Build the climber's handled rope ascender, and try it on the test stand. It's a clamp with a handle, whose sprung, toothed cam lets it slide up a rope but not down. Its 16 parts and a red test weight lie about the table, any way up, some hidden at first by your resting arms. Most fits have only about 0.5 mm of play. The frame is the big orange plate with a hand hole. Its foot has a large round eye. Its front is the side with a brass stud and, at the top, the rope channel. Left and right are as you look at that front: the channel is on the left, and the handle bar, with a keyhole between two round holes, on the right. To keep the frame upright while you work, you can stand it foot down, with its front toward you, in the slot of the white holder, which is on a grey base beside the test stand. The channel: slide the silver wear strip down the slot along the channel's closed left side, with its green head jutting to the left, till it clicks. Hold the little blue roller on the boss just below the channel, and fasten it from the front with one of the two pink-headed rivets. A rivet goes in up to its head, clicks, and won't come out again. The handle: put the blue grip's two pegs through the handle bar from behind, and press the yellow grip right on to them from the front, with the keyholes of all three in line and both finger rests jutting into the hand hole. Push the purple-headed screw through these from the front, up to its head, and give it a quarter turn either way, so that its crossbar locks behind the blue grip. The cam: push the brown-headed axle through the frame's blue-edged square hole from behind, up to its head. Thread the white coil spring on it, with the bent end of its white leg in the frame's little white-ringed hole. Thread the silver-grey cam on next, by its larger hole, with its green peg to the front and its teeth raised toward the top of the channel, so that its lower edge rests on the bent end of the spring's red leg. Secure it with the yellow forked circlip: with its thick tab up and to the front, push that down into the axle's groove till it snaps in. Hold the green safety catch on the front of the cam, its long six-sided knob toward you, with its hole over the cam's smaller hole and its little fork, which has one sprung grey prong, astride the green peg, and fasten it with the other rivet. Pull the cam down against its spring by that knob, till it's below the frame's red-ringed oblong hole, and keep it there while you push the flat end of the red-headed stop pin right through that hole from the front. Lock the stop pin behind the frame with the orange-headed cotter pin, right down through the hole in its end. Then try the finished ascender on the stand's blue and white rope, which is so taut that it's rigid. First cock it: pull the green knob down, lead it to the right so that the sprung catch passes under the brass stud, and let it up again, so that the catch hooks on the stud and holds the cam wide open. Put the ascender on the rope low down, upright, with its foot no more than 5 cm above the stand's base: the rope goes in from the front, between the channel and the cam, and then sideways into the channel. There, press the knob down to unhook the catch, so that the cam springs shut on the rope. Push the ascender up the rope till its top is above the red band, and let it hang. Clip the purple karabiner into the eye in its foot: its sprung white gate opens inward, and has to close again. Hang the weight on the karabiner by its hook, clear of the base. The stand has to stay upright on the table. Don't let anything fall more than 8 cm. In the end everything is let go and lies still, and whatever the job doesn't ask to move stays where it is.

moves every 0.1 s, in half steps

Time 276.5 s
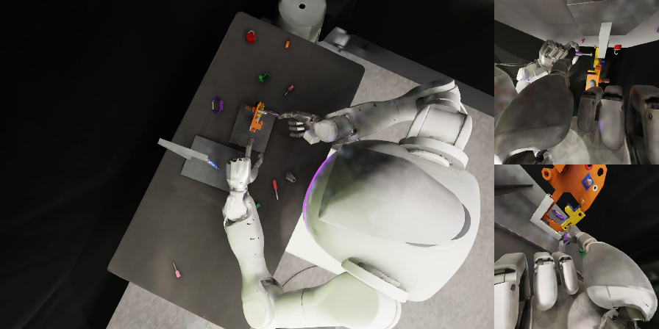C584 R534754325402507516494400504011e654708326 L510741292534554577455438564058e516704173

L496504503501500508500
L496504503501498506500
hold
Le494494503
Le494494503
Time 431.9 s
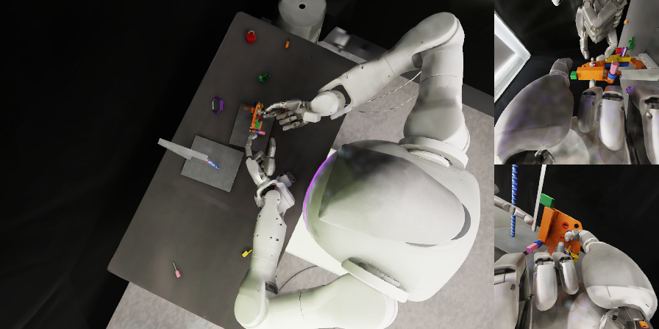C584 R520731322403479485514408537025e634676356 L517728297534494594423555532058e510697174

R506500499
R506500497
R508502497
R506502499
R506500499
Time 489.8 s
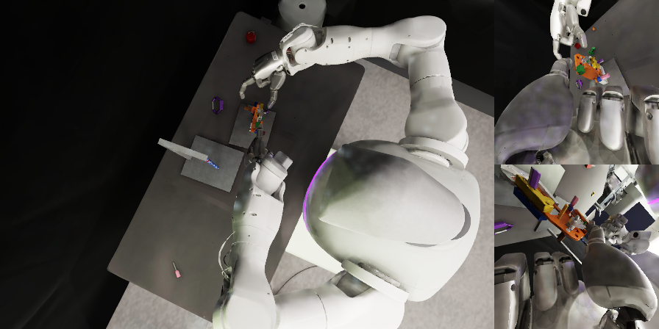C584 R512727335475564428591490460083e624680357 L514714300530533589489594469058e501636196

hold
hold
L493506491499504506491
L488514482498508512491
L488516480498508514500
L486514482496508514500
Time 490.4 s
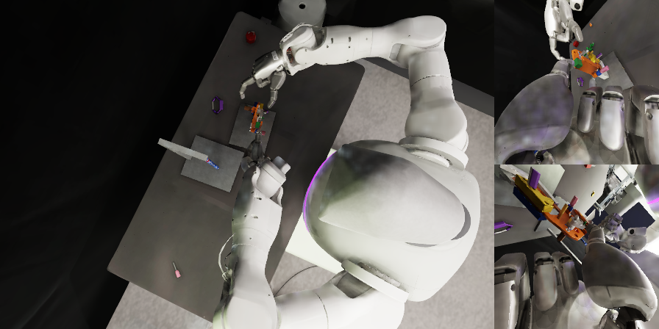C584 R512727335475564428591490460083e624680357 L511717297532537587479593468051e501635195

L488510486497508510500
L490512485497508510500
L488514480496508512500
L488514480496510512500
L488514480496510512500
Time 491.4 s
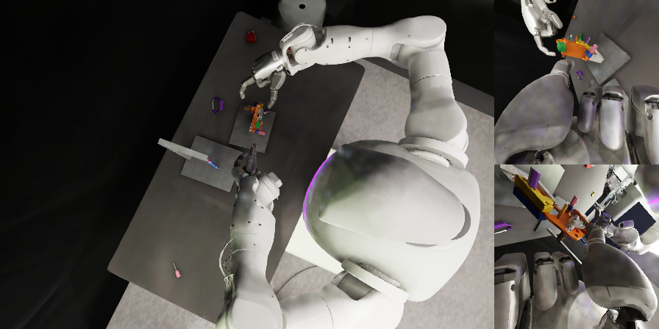C584 R512727335475564428591490460083e624680357 L505724287537550578455583468051e503631194

L492512483496508512500
L492512481495508509500
L491512479495510509500
L491512479494510511500
L491514479494510511500
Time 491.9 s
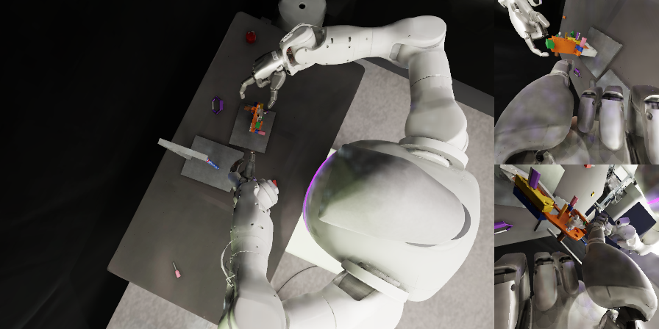C584 R512727335475564428591490460083e624680357 L503727282538557573444577469051e504628195

L492512481497508510500
L492512481497508510500
L493512479495510509500
L493512477495510509500
L493512477495510509500
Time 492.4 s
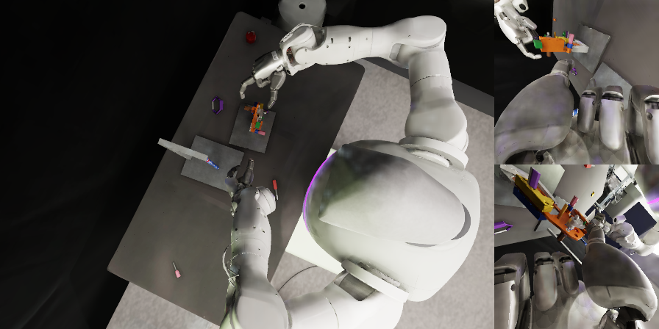C584 R512727335475564428591490460083e624680357 L501731276539564567435570471051e505627195

L494512481495510509500
L494512481495510509500
L493512477495510509500
L493512477495510509500
L493512477495510509500
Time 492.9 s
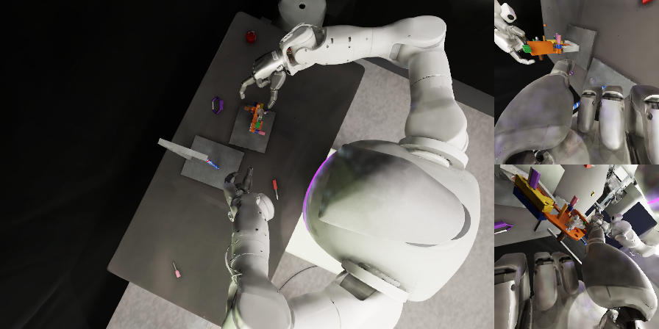C584 R512727335475564428591490460083e624680357 L499734270539571559426562474051e506625196

L495510479495510509500
L495510477495510509500
L495512475495512509500
L495512477495512507500
L495510477493510507500
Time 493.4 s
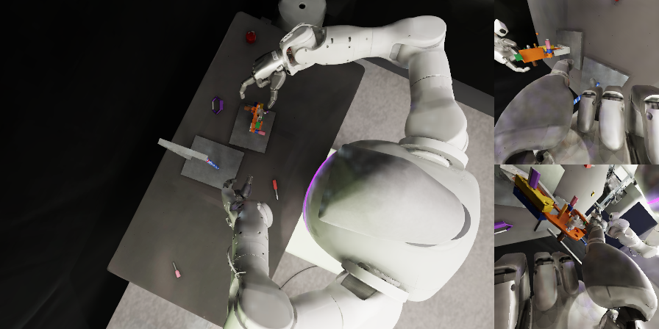C584 R512727335475564428591490460083e624680357 L498737264539576552420555479051e507623198

L495510477493510509500
L495510477495510509500
L495510475495510507500
L497510475493510507500
L497512475493512509500
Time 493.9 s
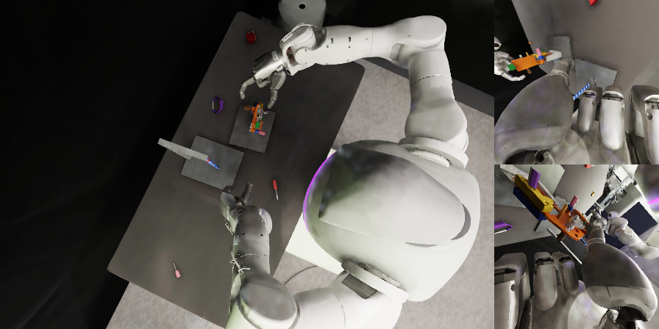C584 R512727335475564428591490460083e624680357 L497740257537583543413547484051e508622200

L495510477495512509500
L497510477495510507500
L497510475495510507500
L497510475493510507500
L497510475493512509500
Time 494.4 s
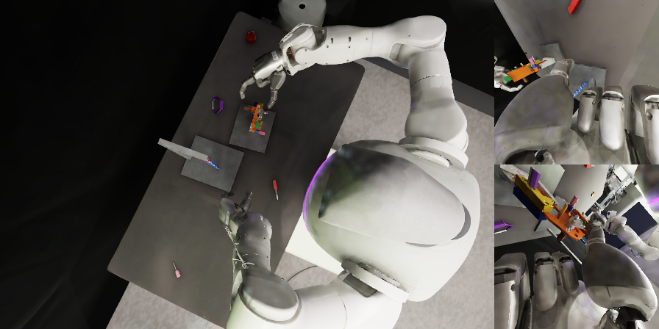C584 R512727335475564428591490460083e624680357 L496743251534587534409539491051e509621203

L497508475495512509500
L497508475493510507500
L497510475493510507500
L497510475495512507500
L499510474493512507500
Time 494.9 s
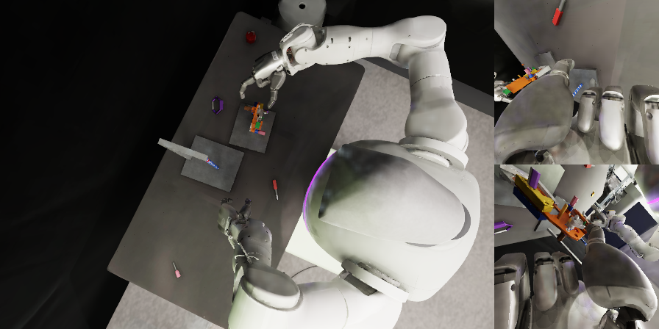C584 R512727335475564428591490460083e624680357 L495745245531591527406533498051e510621206

L499508476493510507500
L499508476495512507500
L501510474493512507500
L501510474493512505500
L499508474493512507500
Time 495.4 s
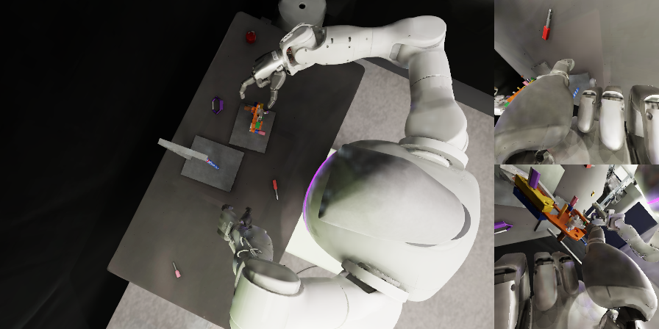C584 R512727335475564428591490460083e624680357 L495747237527595517404526507051e510621210

L499508478493510507500
L501508478493512505500
L501508474495514505500
L502508472495512507500e496506497
L501508474493512507500e495506495
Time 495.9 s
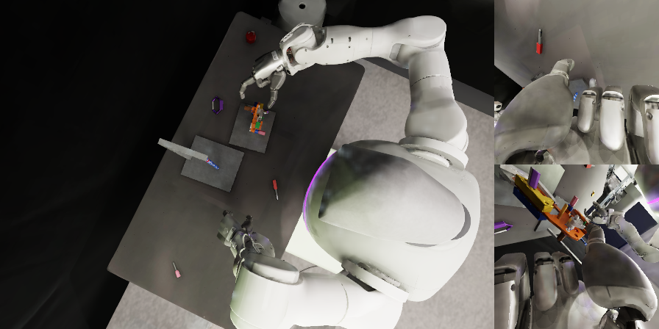C584 R512727335475564428591490460083e624680357 L495749231522597508404520517051e510622212

L501506478493510505500
L503506476493510505500
L503506474493514507500
L503508474495514507500e494508499
L503508474495514507500e493508491
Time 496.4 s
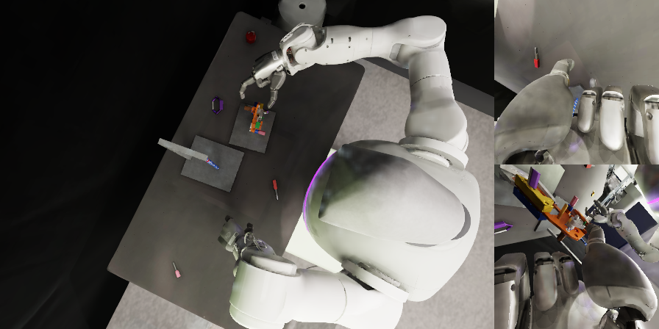C584 R512727335475564428591490460083e624680357 L496751225517599501405516527051e510624214

L503506480495510505500
L503504480494510503500
L503506474493514505500
L506506473495514507500e493508495
L508506473493514507500e491508489
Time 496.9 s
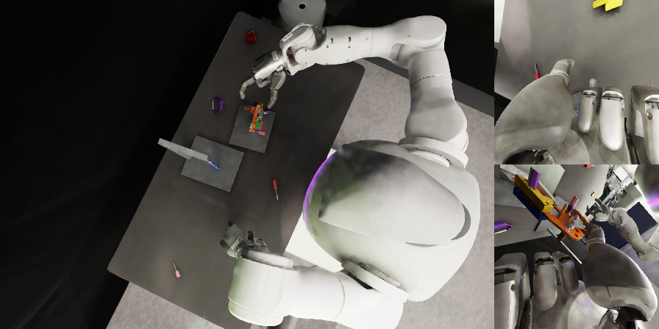C584 R512727335475564428591490460083e624680357 L497753218510599493409512539051e509626215

L502504484496508503500
L504504484497510504500
L507504477495516507500
L508506473493516507500e491508489
L507506475493514505500e488504470
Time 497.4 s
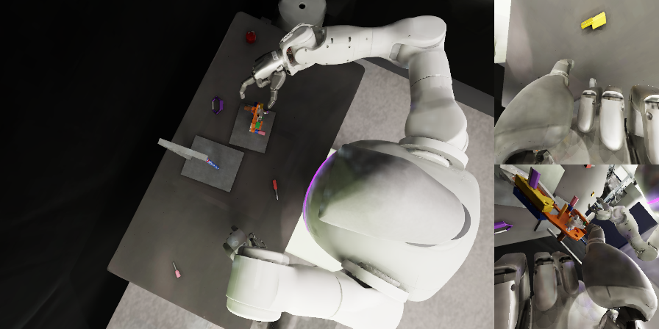C584 R512727335475564428591490460083e624680357 L499754212504599488414509549051e508628215

L509504475495516507500
L509504477495518507500
L509504477495514505500
L509504479497514506500e491504477
L506502489497508504500e492500471
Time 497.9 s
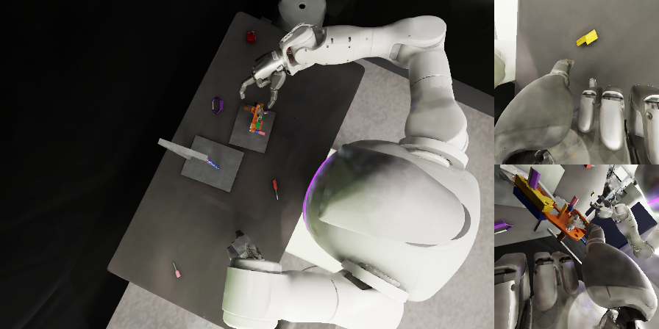C584 R512727335475564428591490460083e624680357 L501755207496599484421507561051e505630209

L506502489498506502500
L508502489497512504500
L510502487497512504500
L510502487497510504500e490484396
L508502489497508504500e497478292
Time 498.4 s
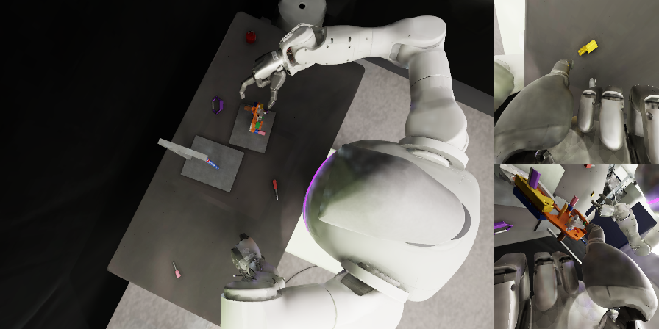C584 R512727335475564428591490460083e624680357 L504756203492598481427507568051e504629199

L503498494501506504500e508496360
L505500495502506502500
L505502493500506502500
L505500493498506502500e508504455
L505500495500504502500e511504447
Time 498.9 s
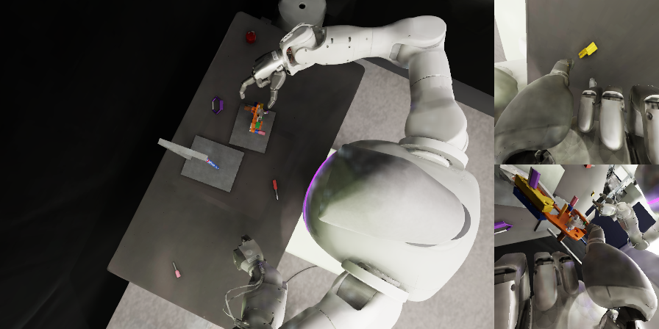C584 R512727335475564428591490460083e624680357 L505755202488598482431505573051e506629177

L504500497500504502500
L505500495500506502500
L505500495500506502500e514506455
L505500495500504502500e518508442
L504500497500504502500
